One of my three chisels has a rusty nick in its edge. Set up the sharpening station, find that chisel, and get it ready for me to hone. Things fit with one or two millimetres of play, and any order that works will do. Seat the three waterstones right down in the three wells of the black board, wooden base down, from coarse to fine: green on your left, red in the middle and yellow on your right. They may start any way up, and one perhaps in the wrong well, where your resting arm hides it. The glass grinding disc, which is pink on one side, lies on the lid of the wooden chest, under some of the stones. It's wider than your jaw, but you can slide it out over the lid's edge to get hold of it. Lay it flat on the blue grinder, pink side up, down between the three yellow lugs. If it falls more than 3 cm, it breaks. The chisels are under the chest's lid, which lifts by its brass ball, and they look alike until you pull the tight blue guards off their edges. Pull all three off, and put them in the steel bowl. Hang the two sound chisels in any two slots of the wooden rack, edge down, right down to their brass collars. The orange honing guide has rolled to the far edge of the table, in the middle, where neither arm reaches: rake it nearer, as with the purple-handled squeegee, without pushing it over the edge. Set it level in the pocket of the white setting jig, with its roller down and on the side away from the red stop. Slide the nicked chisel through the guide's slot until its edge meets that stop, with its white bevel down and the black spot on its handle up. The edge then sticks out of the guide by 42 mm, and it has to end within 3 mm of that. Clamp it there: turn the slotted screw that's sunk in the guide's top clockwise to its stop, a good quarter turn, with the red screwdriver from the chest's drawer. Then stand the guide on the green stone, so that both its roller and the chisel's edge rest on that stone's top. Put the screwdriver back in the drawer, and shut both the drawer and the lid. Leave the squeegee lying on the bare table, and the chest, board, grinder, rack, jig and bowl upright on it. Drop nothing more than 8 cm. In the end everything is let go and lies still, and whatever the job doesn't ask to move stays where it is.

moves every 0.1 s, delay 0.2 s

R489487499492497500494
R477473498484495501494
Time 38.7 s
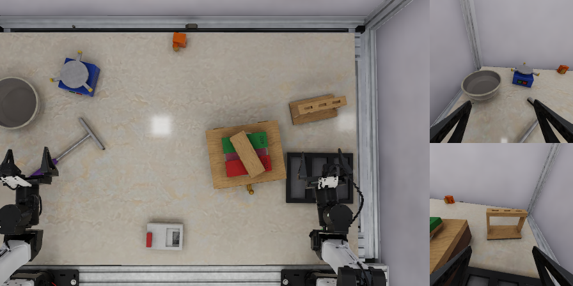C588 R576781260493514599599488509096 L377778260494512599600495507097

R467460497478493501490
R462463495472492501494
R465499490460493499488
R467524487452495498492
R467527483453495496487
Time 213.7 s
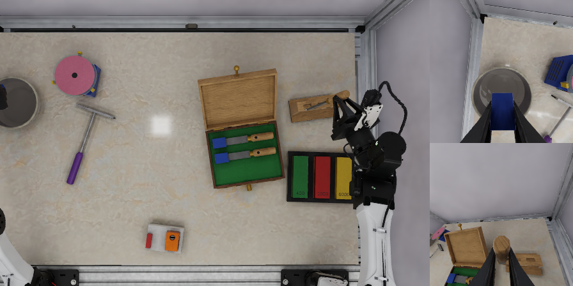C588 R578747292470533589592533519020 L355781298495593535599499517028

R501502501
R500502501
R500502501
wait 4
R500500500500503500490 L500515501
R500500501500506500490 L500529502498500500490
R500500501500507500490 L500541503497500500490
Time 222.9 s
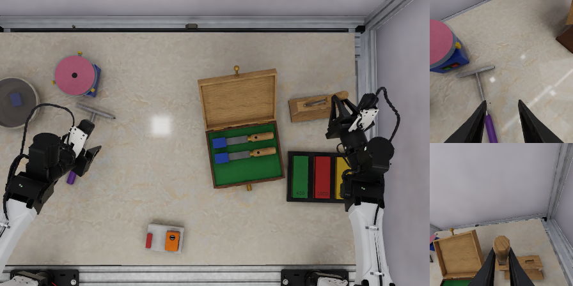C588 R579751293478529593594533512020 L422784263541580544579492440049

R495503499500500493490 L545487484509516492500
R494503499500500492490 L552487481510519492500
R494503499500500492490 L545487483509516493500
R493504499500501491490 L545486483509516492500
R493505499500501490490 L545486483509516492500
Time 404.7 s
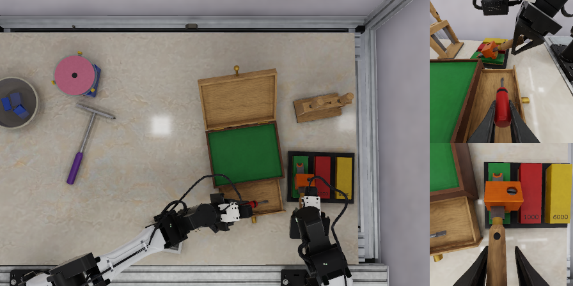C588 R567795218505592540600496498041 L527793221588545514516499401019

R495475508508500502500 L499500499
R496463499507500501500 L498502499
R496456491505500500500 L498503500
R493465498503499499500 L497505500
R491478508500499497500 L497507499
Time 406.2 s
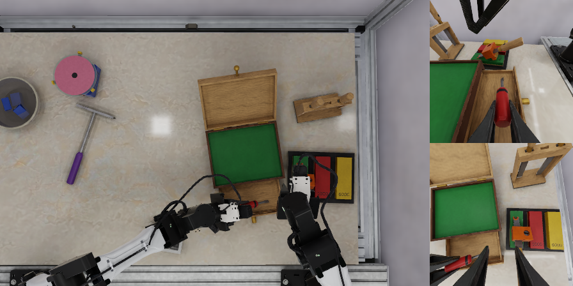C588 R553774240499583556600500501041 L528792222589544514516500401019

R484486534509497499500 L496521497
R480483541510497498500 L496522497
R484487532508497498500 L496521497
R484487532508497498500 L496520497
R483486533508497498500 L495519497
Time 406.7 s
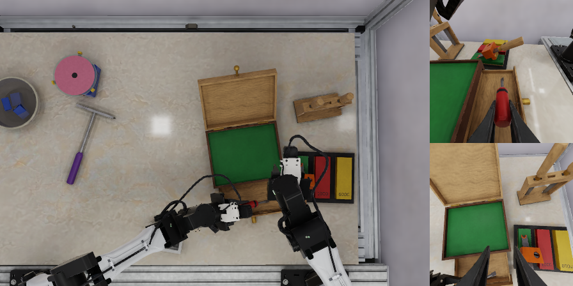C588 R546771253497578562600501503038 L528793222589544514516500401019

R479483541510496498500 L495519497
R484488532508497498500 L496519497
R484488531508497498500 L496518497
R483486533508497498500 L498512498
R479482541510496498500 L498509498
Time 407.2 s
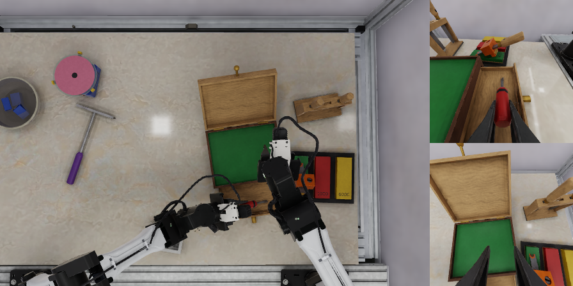C588 R540768264495574567600502505038 L527796221588545514516500401019

R483486532508496498500 L498508499
R483488531508497498500 L499507499
R482486532508497498500 L499504499
R478483540509496498500
R483487530508497498500
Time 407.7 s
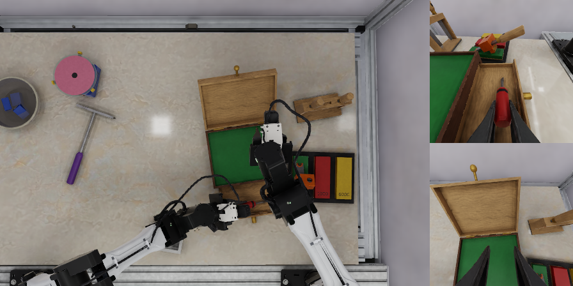C588 R534764276493569572600502508038 L526799221588545514516499401019

R483488530507497497500
R482487531508497497500
R479484537509497498500
R483490529507497498500
R486492524506497497500
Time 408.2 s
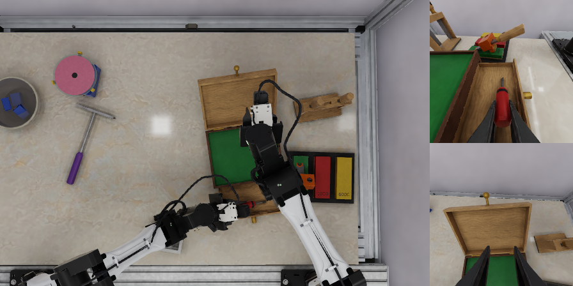C588 R527759290491562578599502511038 L526799221588545514516499401019

R488491521506497497500
R487489521506498498500
R489491518505498498500
R490493515504498498500
R492494511504498498500
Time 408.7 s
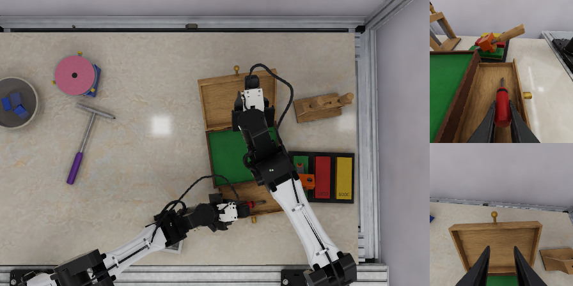C588 R522757298489558580599501513038 L526799221588545514516499401019

R493495510503498497500
R493496509503498497500
R492495510503498498500
R493497509503498498500
R494498506502499498500
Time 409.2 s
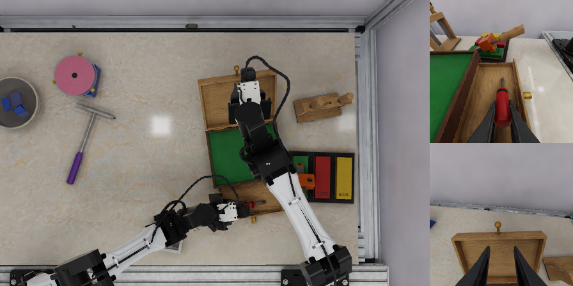C588 R520755302488556582599501514038 L526799221588545514515499401019

R495499504502499497500
R496498502502499497500
R497499501501499497500
R497499501501499498500
R497499501
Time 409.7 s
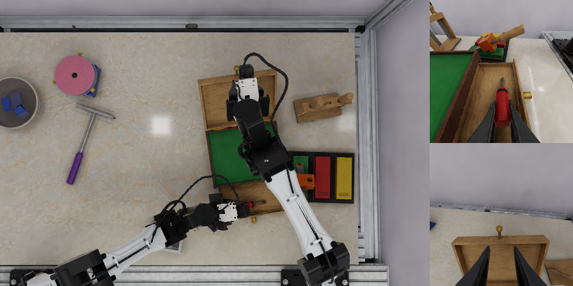C588 R520755303488555582599501514038 L526799221588545514515499401019

hold
hold
hold
hold
hold
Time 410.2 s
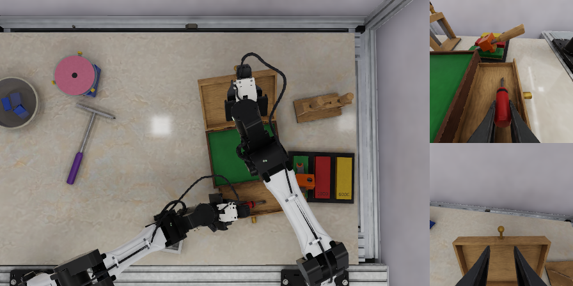C588 R519755303488555583599499515038 L526799221588545514515499401019

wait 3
L500499500500501500519
L500499500500501500519
L500499500500501500518
hold
hold
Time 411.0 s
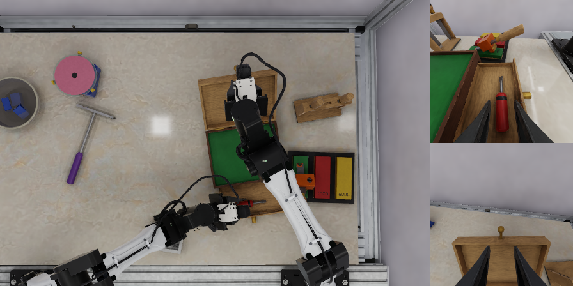C588 R519755303488555583599499515038 L526799220588545513515499401037

hold
R500502504 L489490499499499501491
R499504508 L477481497499498501491
R499506511 L468472496499498501494
R499509513 L476456497498495501493
R500510513 L488447498496493501493
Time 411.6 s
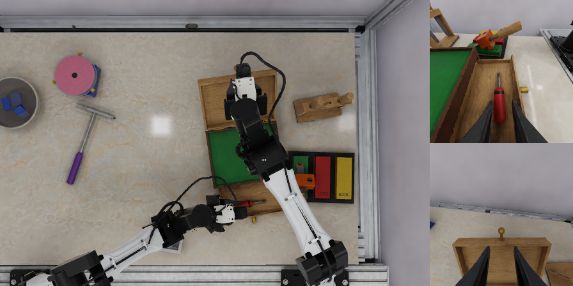C588 R518755305488555583599499515038 L521798219587548512515498401029

R500508513 L495453496494492504495
R500507512 L500466494491486508495
R500507512 L504473491490482511495
R501508513 L506486485488478513491
R502509513 L504495483488476514494
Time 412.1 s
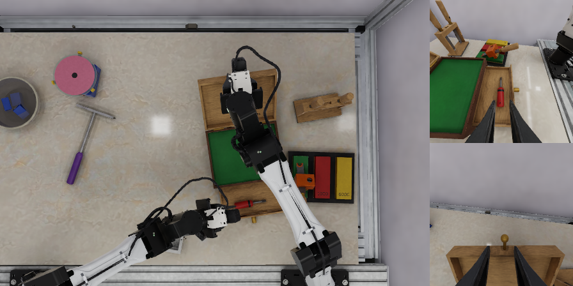C588 R516759309488555583599499515038 L519780218585550517523494403019

R503508512 L501504487488473515492
R505507510 L499511491489471516495
R505505508 L500522492490470516494
R505505507 L500537491492469518500
R505505505 L498551489494468519494
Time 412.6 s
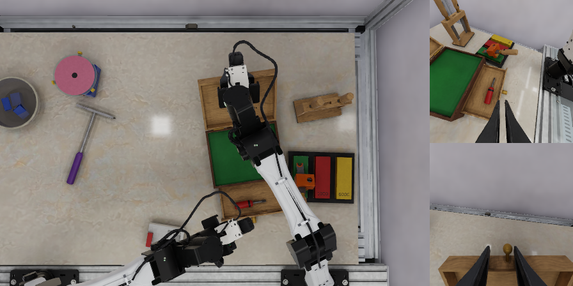C588 R515761313488554583599499515038 L523773210574561528545486412006

R505506504 L496556489496468518500
R506506502 L494558491499470515500
R506505502 L493558495502473512500
R506505502 L492552499504477510500
R506504502 L494551503505480508500
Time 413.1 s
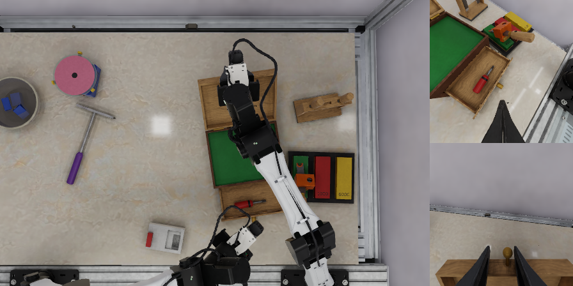C588 R515761313488554584599499515038 L526788203552574541570490429000

R505504502 L496549505506482506500
R503504500 L497540506506485504500
R500503499 L494529515506489503500
R498502498 L493517525505492502500
R499502498 L492507538505493501500
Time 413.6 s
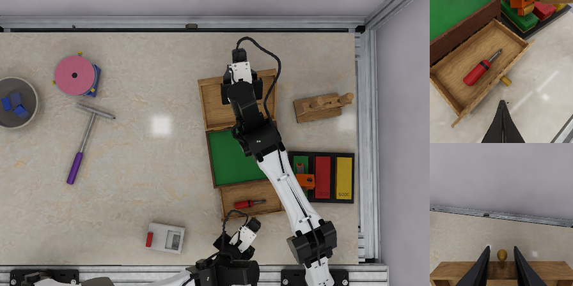C588 R517761314488554583599499515038 L525804203540577550580497441000

R499502498 L491507548505494501500
R499501499 L489507557505495501500
L490508556504497502500
L493509542504498502500
L494509537504498502500
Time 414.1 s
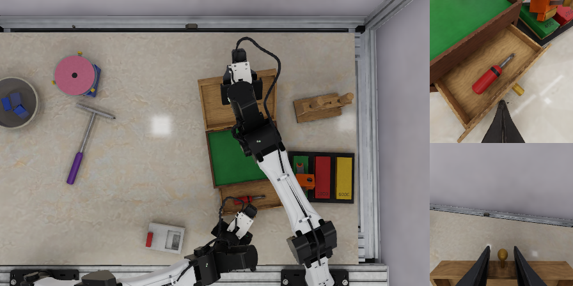C588 R517762314488555583599499515038 L523804216539576552582497444000

L496510532503499502500
L497510531503499502500
L497510528503498501500
L497510527503497501500
L497510524503497501500
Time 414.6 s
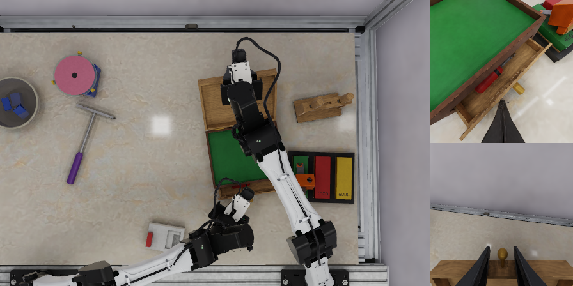C588 R517762314488555582599499515037 L521804226538576552582497443000

L498510522503498501500
L498510520503498501500
L498510520503497501500
L498510520503497501500
L498510521503497501500
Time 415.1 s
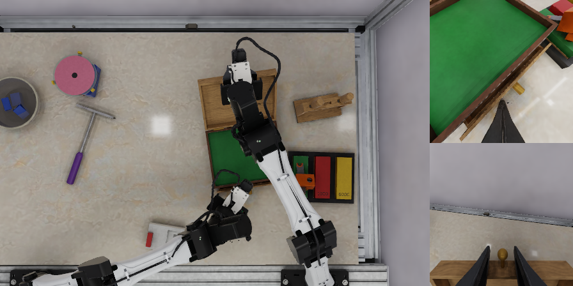C588 R517762314488555583599499515037 L520804230539576552582497442000

L497510521503497501500
L498510519503497501500
L498509516503497501500
L498509515503496501500
L497509515503496501500
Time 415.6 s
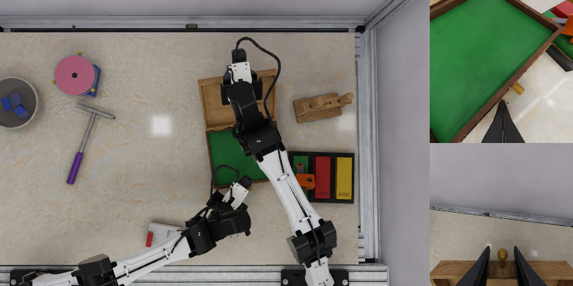C588 R517762314488555583599499515037 L520804232539576552581497442000

L498509515503496501500
L497509515503496501500
L497508515503496501500
L494506514503496502500
L494503514503495502500
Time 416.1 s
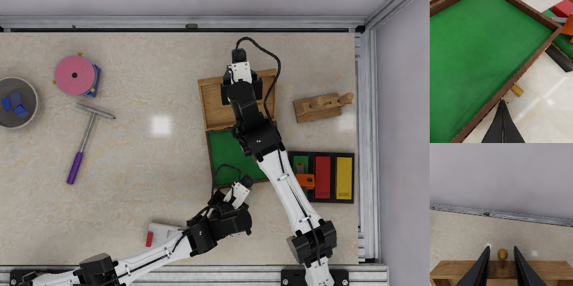C588 R517762314488555583599499515037 L521805232540576551581497441000

L494503514503495502500
L494503514504495501500
L493503514504495501500
L492503514504495501500
L492503514504495501500
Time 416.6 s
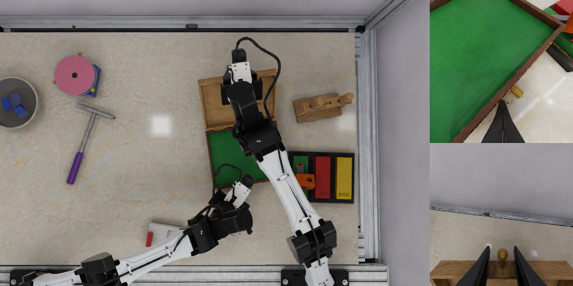C588 R517762314488555583599499515037 L522805232540576551581497441000

R500500500501500500462 L492503513504495501500
R500500500501500500462 L492503513504495501500
R500500500501500500478 L493503513504495501500
R500500500501500500486 L492503513504496501500
R500500500500500500486 L492503513504496502500
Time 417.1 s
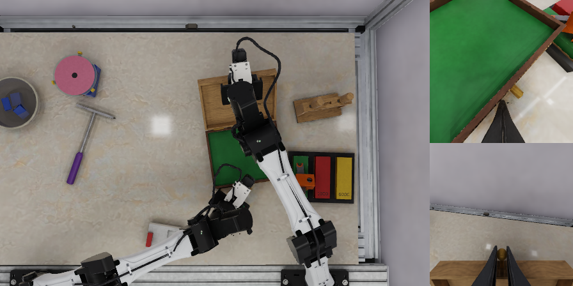C588 R517762314488555583599499515015 L522805232540576551581497441000

R500500500500500500486 L493503512504496502500
R502495495 L493501498503496502500
R503491489 L494500483503496501500
R503489488 L494500478503496502500
R506479474 L479488476502497502500
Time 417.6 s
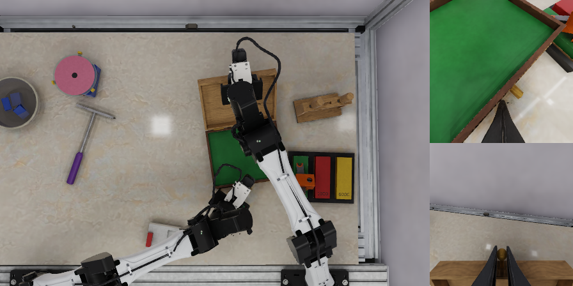C588 R517762314488554583599499515015 L521806232540576552581497442000

R509470460 L472467475
R511467449497500499490 L464457475
R511469443495500499490 L469450477499502496500
R511475446495500499490 L476450482499503493500
R511482446495500499490 L475455484499503494500
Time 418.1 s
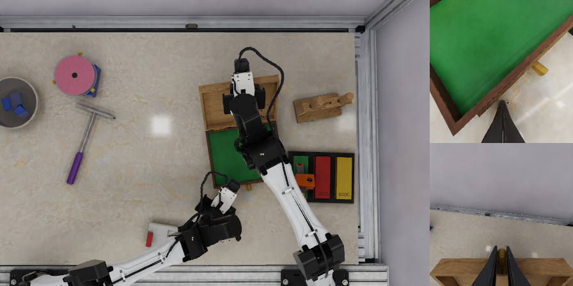C588 R518754304488552584599499515015 L508804229531577556584505446000

R511487445495500499490 L472461484498503496500
R511490445495500499490 L472463482498504496500
R511495444495500498490 L472463481498505497500
R511500445495500498490 L471463480498506497500
R511503445495500498490 L471464481497506497500
